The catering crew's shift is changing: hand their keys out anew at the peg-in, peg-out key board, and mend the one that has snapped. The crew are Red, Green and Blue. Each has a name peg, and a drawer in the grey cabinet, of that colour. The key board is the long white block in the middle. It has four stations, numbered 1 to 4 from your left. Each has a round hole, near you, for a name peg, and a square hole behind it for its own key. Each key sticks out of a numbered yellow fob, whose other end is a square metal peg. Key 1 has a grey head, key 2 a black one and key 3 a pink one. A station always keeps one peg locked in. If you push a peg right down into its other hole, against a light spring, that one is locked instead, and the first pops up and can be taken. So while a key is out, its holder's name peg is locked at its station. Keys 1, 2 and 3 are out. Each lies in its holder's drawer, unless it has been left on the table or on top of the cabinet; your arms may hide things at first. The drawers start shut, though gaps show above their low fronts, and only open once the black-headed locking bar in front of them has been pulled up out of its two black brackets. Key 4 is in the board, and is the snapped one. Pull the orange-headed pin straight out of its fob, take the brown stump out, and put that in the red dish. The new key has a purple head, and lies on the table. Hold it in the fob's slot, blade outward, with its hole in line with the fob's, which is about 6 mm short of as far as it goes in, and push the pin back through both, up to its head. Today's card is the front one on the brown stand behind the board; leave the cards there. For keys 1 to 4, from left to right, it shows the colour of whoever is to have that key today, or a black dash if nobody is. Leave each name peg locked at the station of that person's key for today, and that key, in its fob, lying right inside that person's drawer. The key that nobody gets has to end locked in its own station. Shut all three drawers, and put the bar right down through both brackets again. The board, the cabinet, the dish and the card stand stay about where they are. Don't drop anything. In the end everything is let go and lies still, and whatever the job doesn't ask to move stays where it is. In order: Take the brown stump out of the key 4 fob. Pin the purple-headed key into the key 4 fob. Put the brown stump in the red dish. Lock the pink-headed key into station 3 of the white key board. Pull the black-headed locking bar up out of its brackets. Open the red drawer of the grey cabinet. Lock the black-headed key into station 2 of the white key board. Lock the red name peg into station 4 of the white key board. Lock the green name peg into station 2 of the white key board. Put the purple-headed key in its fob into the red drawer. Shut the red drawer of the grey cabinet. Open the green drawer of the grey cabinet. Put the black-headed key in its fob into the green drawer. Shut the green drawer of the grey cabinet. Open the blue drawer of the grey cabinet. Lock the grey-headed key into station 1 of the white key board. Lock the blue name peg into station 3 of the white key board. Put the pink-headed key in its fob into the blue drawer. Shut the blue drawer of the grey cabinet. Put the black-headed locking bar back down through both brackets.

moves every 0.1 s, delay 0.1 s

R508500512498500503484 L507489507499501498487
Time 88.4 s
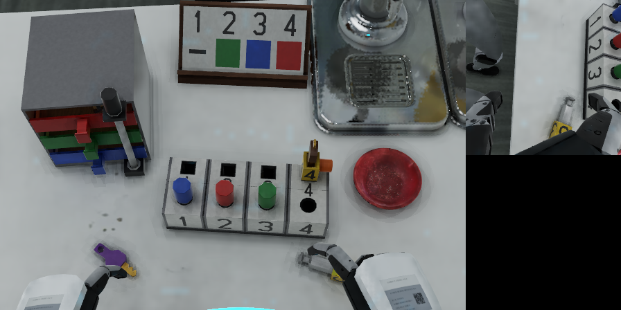C560 R524686310441578522497471596096e553649227 L461696308562577514490490599096e450647227

R516499523496501506484 L514477514498501495487
R521499529494501508495 L518470518498501493495
R523500530493503509487 L521469521498501492488
R524500532492503509486 L523472523496501492488
R523500532493503509500 L523474523496501492500
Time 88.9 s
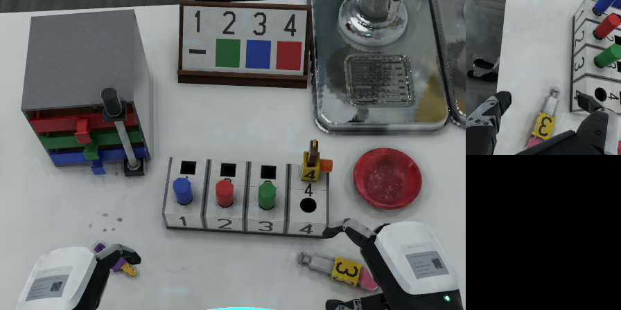C560 R530686320434573517499476597072e560653236 L467688314567573510492495600076e449650230

R523499534493503509488 L525479523496502491489
R521499535493503509487 L527483523495502490489
R518499534493502509500 L527485523495502490500
R516499535493502510487 L527487523494502491489
R514498537493503510486 L527490524494502491488
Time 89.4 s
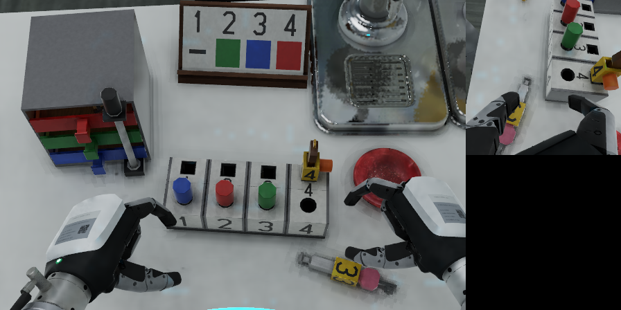C560 R537686335425565511504487599051e566656252 L479678326577563503495502600059e449660245

R513497537493503510500 L526491524495502492500
R511496537493503509500 L525494524494502492500
R510497539493503510500 L526494525494502492500e515508543
R508496538494503510500 L526493526494502492500e517505541
R502497525497502507500 L526494526494502492500
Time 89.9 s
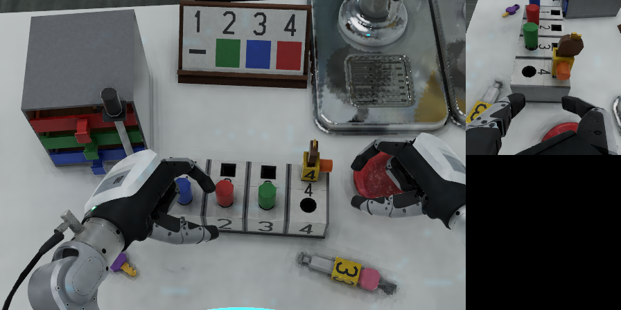C560 R541686351416555507507499600040e566656270 L491673337586551496499509600051e453666264

R497498511499501503500 L526494527495502493500
R493495505 L527494526495502492500
R495491506 L528497527495503492500
R499490507503501500500 L529499529495503491500
R502490507504501500500 L529500528496503491500
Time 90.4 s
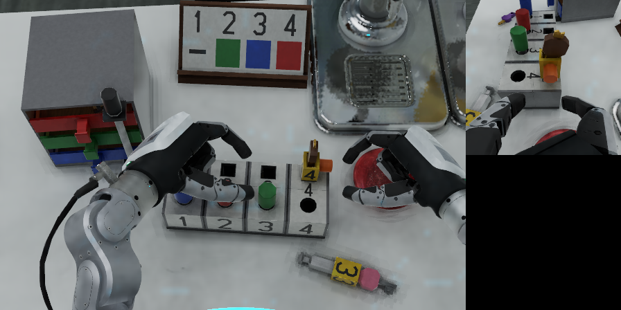C560 R539689354414551505508504600040e564656275 L503671348591539490503518598051e460665278

R502490507503501500500 L526504525497503493500
R502490506503501500500 L522507521498503494500
R502490506503501500500 L519506517499503495500
R503491505 L516503514500503496500
R503494504 L514500513501502496500
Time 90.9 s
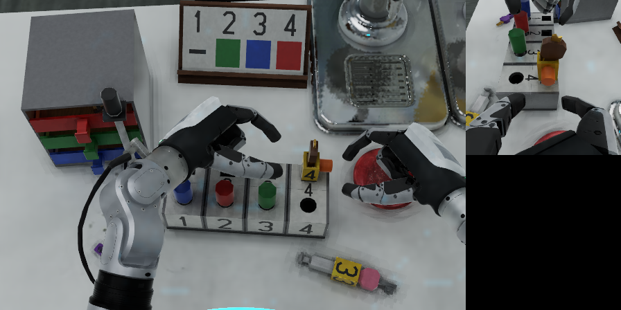C560 R538688354414551506508503600040e564656275 L512676357595529486507525597051e465663286

R502495503 L514498511502502497500
R501497502 L511494508503502498500
L510494505503503499500
L510494503503503499500
L511495502503502500500
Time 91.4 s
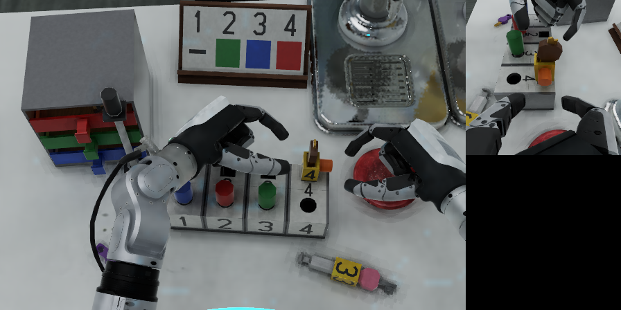C560 R539686355414551507509501600040e564656275 L514680359595526485508527596051e467662288

L512495502504502500500
L511495502504502500500
L509495502503502501500
L508493501503503501500
L507492501503503501500
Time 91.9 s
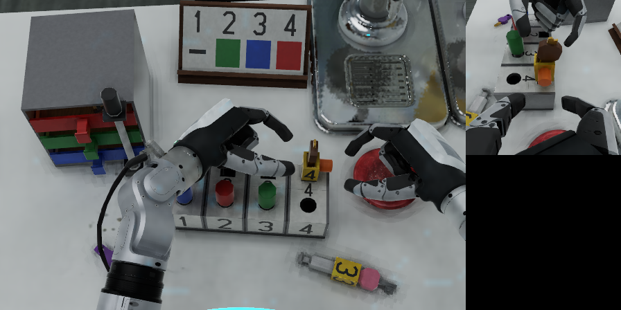C560 R539686355414551507509501600040e564656275 L516681360596525486507527596051e468662288

L507492501503502501500
L507491502503502501500
L505492502503502500500
L503494502
L502497500
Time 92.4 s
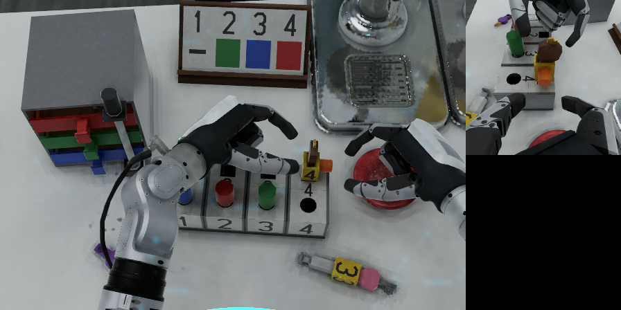C560 R539686355414551507509501600040e564656276 L517680360595526484509525596051e468662288

hold
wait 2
R494501501 L508501499
R494501501e498502500 L509501499e502500500
R490502501 L512504498
R492505498e498502500 L507505498e500500500
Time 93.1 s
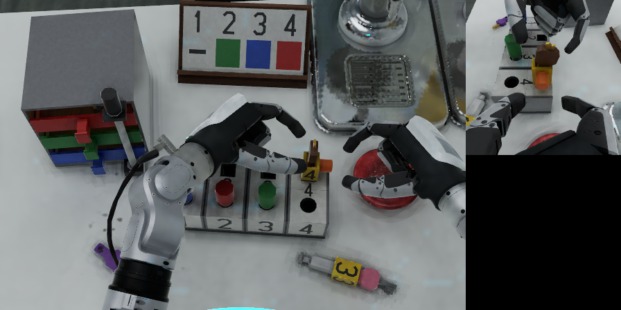C560 R538685356414550508509500600040e564656275 L520679360595526484510523597051e469662288

R491505499 L509504499
R493505498 L509504498
R496505499e498502500 L506503499e500500500
R493505498 L504503499
R490506498 L505502498
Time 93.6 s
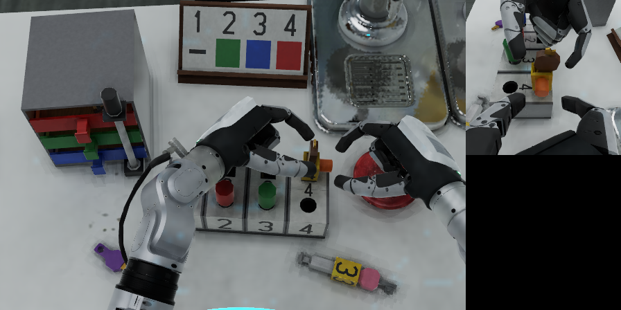C560 R535686356414551508509500600040e563657275 L523680359595526484510523597051e469661288

R489505499 L506502499
R492505499e497502500 L504502499e500500500
R493505498 L503503499
R492506498 L504502499
R492505498 L503502500
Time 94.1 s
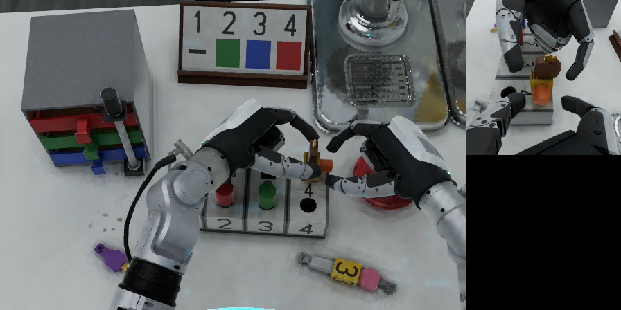C560 R533686357414550508509500600040e562658275 L524681359595526484510523597051e469661288

R492506498 L502502500
R494505497 L501501500500500500460
R496505498 L501501500500500500460
R497504498 L501501499500500500478
R498505498 L501500499500500500478
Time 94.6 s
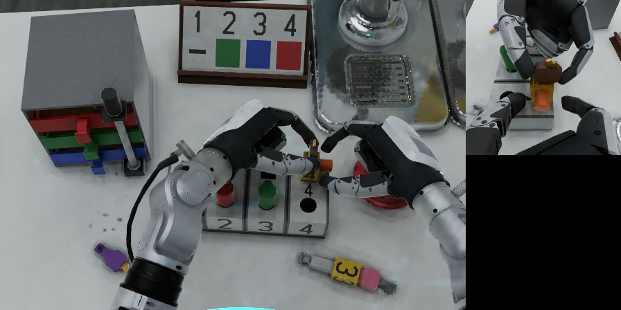C560 R531686357414551508509500600040e561658275 L525681359595526484509523597027e470661288

R498504498 L500500500500500500478
R498504498499499499463
R498504498499499500463
R499503498499499500491
R499503499499499500490
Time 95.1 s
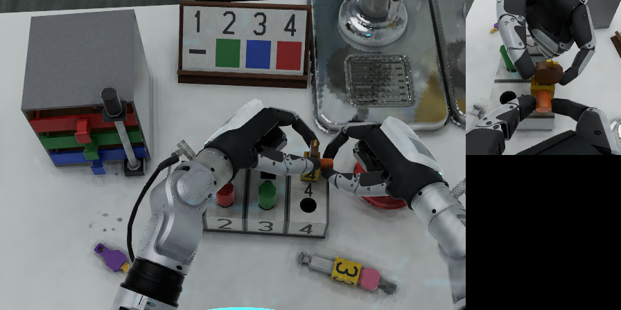C560 R530687357414551508509500600015e561658275 L525681359595526484510523597027e470661288

R499502499499499500490
R499502499
hold
hold
hold
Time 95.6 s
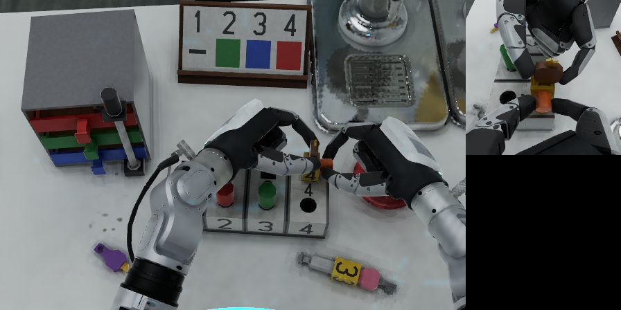C560 R530687357414551507509501600015e561658275 L525681359595526484509523597027e470661288

R505501499 L499500500
R510500499 L497500500
R509500499 L497500500
R513500499 L496499501
R515500500 L495499502
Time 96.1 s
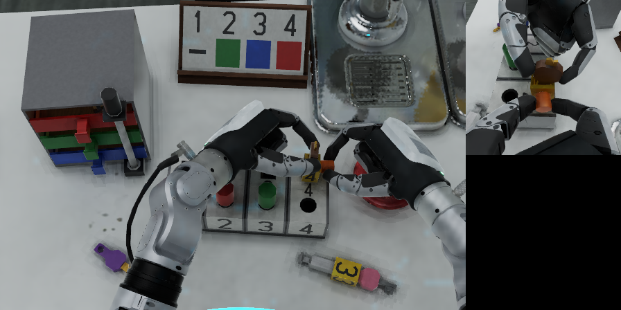C560 R531687356414550506507501600015e562658276 L525681358595526483511524597027e470661288

R516500500 L495500502
R511501500 L495500502
R511501499 L496500502
R512501499 L497500502
R514501499 L498500502
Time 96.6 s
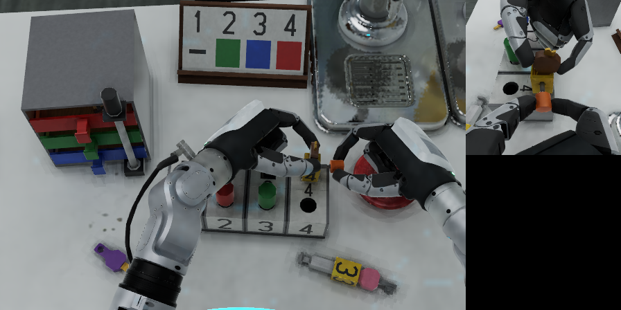C560 R535687356414551506507501600015e563657276 L525681358595526483511523597027e469661288

R512500500 L500501501
R508494504502502501490
R506491506503502501490
R505491506503502501490
R505491505503502501490
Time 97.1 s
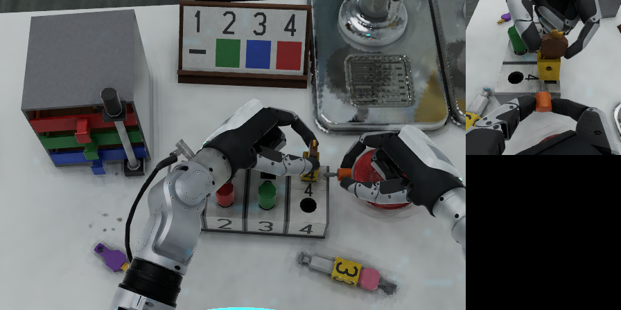C560 R537690354414551504507504600015e563656277 L525681359595526484510523597027e469661288

R505492505503502501490
R505492505503502501490
R503494504503502500490
R502496503
R501497501
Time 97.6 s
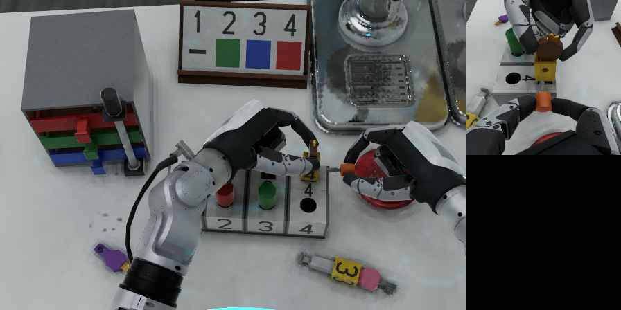C560 R538688355414551506508501600015e563656277 L525681359595526484510523597027e469661288

hold
hold
hold
hold
L500498499505500499490
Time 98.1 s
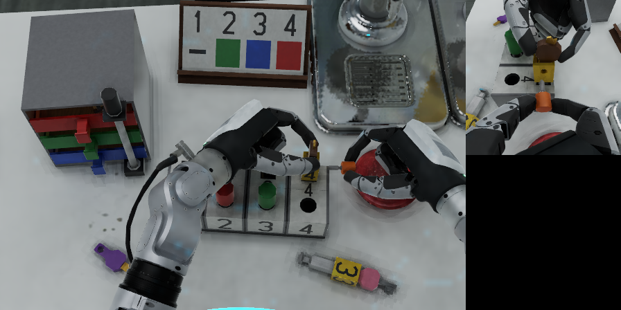C560 R538687356414551507509501600015e564656276 L525681359595526484510523597027e469662288

L500495498509500499490
L500493498513500498490
L500491499515500498490
L501485499514500498490
L501481499512500498490
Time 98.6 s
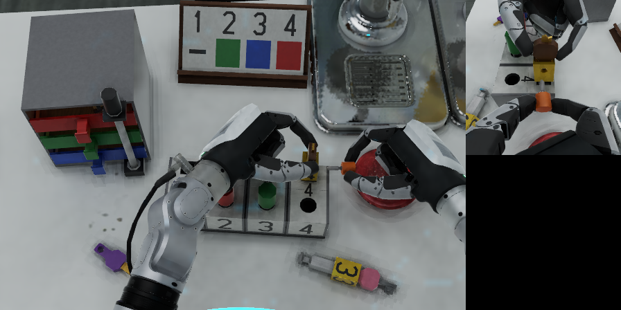C560 R538687356414551507509501600015e564656276 L525680358596525488509511599027e469664284

L500473500508500499490
L501467500505501500490
L498469487505503503490
L497473474506505506490
L496473465509507508490
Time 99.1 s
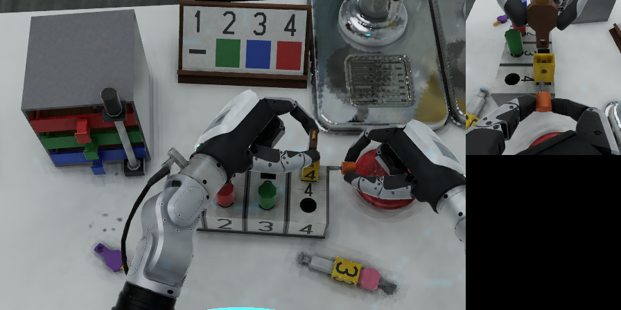C560 R538687356414551507509501600015e564656276 L524670356596526490510501599027e467664282

L498481476507506506490
L496486476508507508490
L493492473510510512490
L490494470513512514490
L491496472514513515490
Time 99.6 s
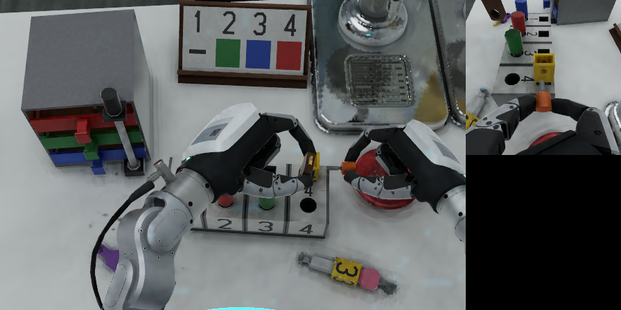C560 R538687356414551507509501600015e564656276 L520664344590540483522491597027e461666277

L491499475514513514490
L490502478514512514490
L490506481514512514490
L489507483514513514490
L488509486514512514490
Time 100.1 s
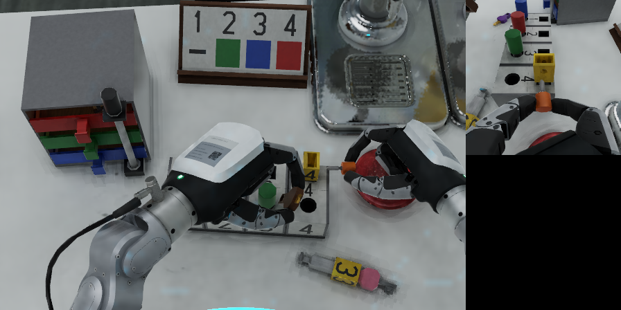C560 R538687356414551507509501600015e564656276 L516666334574563478544479587027e451664274

L487509488514512514490
L486511491514511514490
L485512492514511514490
L485515494514511514490
L484517496513510514490
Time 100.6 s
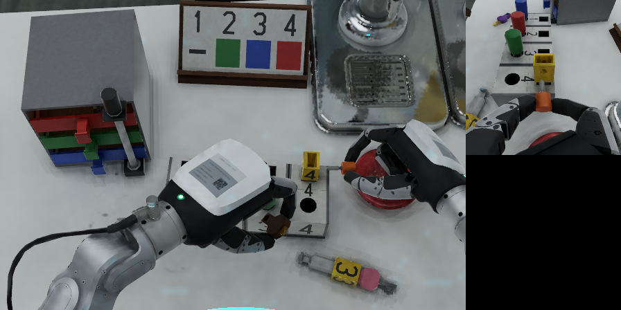C560 R538687356414551507509501600015e564656276 L511671328554582480566474571027e442660273

L484518497513510514490
L485519496513511514490
L484521496513511515490
L484521497513511515490
L484521498513510515490
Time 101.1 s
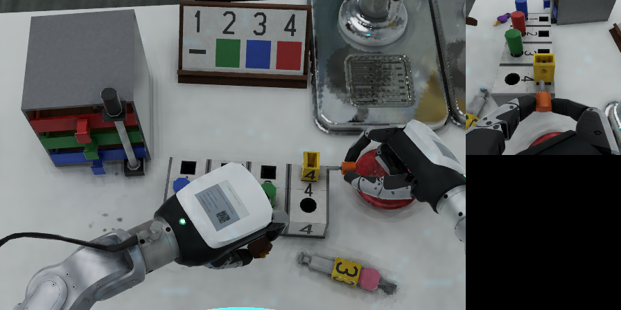C560 R538687356414551507509501600015e564656276 L506680325532594491583476551027e436656273

L484521499513510515490
L483521499513510514490
L482522499513510515490
L482523499513510515490
L483522499513510515490
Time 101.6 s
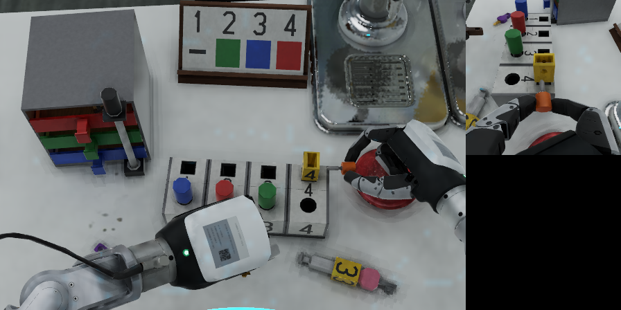C560 R538687356414551507509501600015e564656276 L500689323512599507594487530027e433653272

L483522499513510515490
L483521499513510515490
L487513501509506510490
L491512502504502505490
L495512502
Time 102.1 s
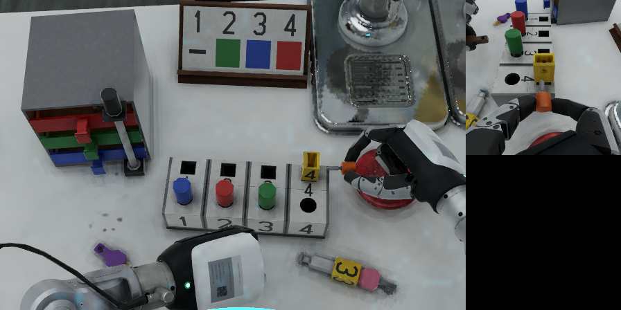C560 R538687356414551507509501600015e564656276 L495698321496597524599501514027e432652271

L495514503
L494509504
L494508504
L494507503
L494509504
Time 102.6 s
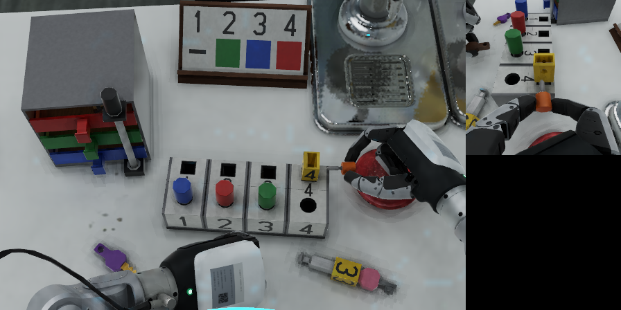C560 R538687356414551507509501600015e564656276 L496702321496597525599501513027e433653270

L494508504
L495508503e496495503
L495507503e495494504
L496504503
L498501503500497499490
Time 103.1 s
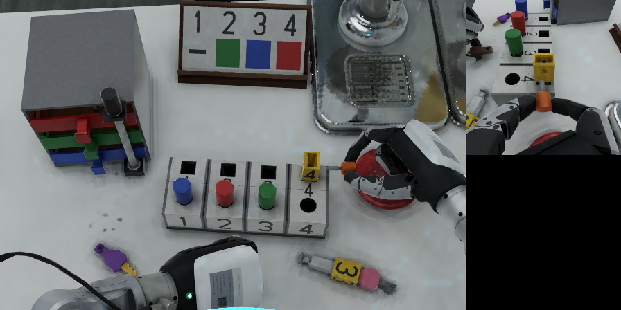C560 R538687356414551507509501600015e564656276 L495706321494597525599503513027e432653271

L496499504500497499522
L495499505500498500522
L495499505500498500517
L495499504500498500506
L496499503500498499505
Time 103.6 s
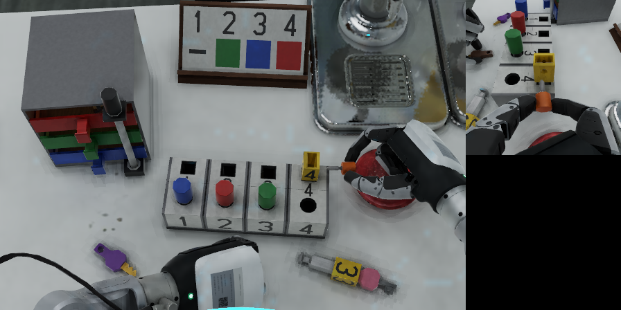C560 R538687356414551507509501600015e564656276 L495706321495597525599502513035e432653271

L497499503
L498499502
L498500502
hold
hold
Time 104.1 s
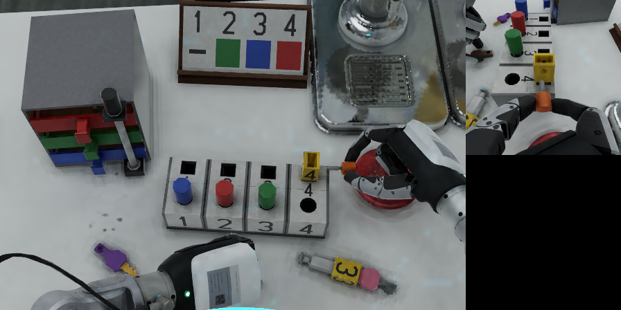C560 R538687356414551507509501600015e564656276 L494706321495597525599501514036e432652271

hold
hold
L500491500
L500482500
L502475500
L504473500
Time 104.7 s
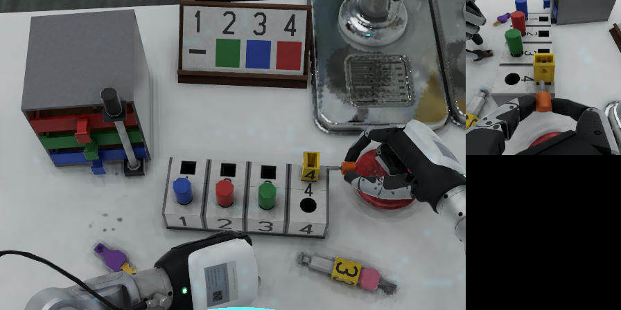C560 R538687356414551507509501600015e564656276 L493703322495597525599502515036e431651271

L488479500500495500505
L473487499499489501500
L470492500500487500500
L471490508502485499505
L467489513502482500505
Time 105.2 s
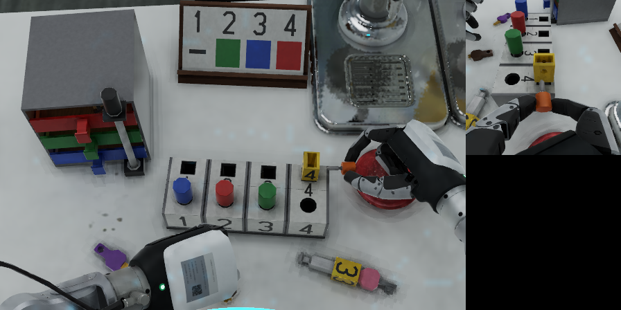C560 R538687356414551507509501600015e564656276 L485697321490597522596503527037e427646267

L477491512502487500500
L476491513501486500505
L471492515501483501505
L464492516500479501505
L463491519501479501505
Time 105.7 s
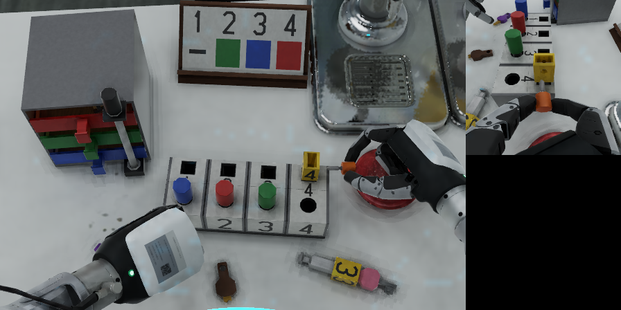C560 R538687356414551507509501600015e564656276 L473694326485597519587504550039e425643262

L475493514501486501505
L477495513501487501500
L476496513501486501500
L476495514500486501500
L482496510500491502500
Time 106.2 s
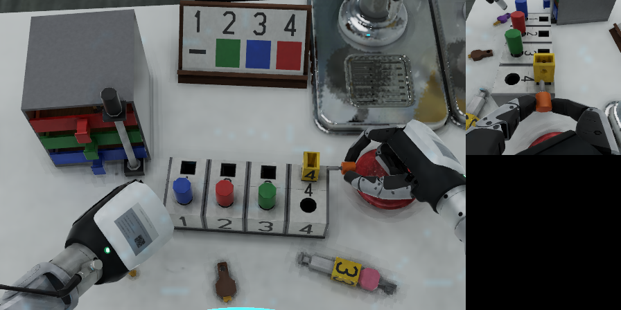C560 R538687356414551507509501600015e564656276 L463692333481597516573504568040e425643261

L487497510500492502500
L488497512501492502500
L489496513501492501500
L490498509500494501500
L492499508500495501500
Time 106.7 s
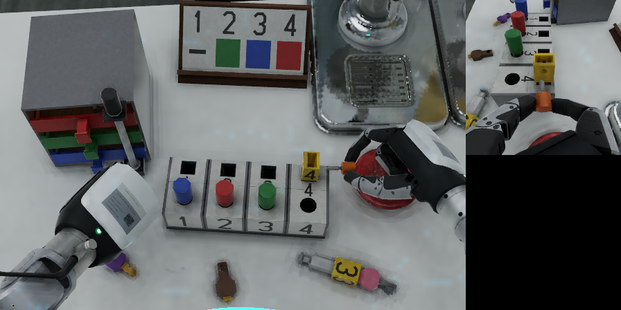C560 R538687356414551507509501600015e564656276 L459691337478597513565504576040e426644263

L492499508500495502500
L492499509500494502500
L492499507500495502500
L493499505501497501500
L495499503
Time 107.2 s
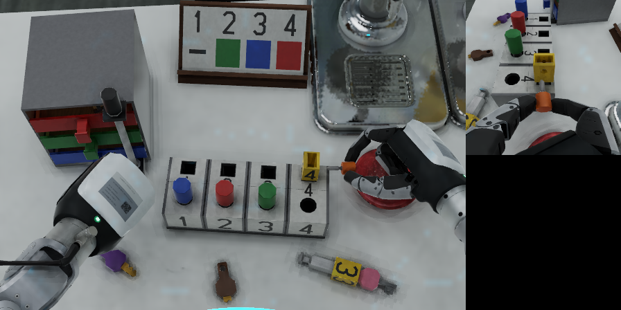C560 R538687356414551507509501600015e564656276 L457691340477597511560505580040e426646264

L496498503
L497498503
L496498503
L496498503
L497498502
L498498502
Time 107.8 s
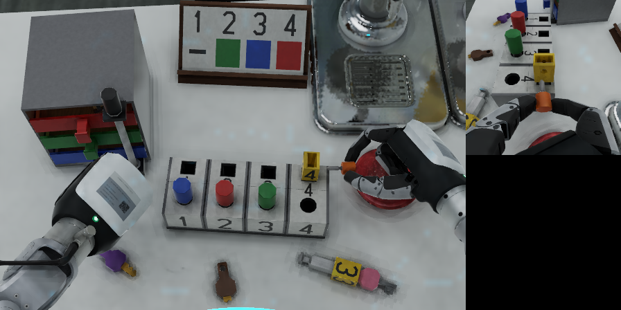C560 R538687356414551507509501600015e564656276 L456691340477597511559505581040e426646264

L498498502
L499499501
hold
hold
hold
hold
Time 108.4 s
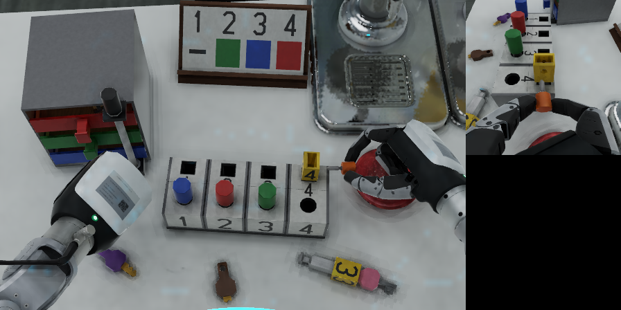C560 R538687356414551507509501600015e564656276 L456690341477597512559504581040e427646264

L500508490
L499517481
L500521476
L501518480
L503513485
L504508491
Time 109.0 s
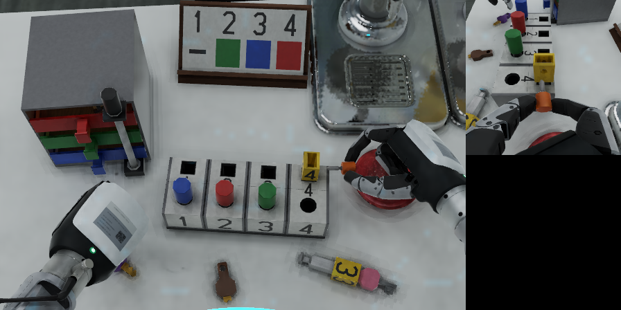C560 R538687356414551507509501600015e564656276 L454697333476596511558505581040e427646257

L504504495
L504509496
L505514496
L503518496
L502516496
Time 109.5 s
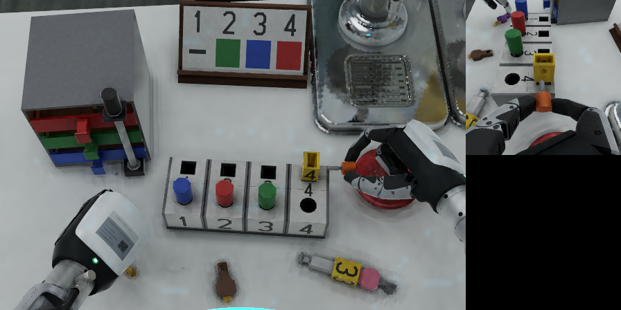C560 R538687356414551507509501600015e564656276 L455700332476596513558503581040e428647255

L502514496
L503511496
L504511497498500500496
L504511497
L504509497
